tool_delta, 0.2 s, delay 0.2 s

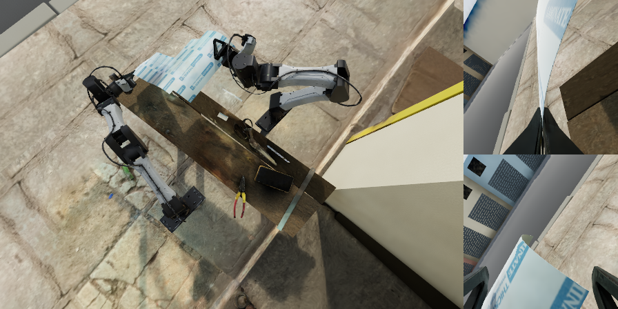R -16 770 558, -49 18 85, 62 76 19, 95. L -436 958 557, 58 15 80, 52 68 -51, 3. Camera 1077, 1 98 18, 100 -1 0

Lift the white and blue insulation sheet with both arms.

R500500500500500500501 L496497498501497500497
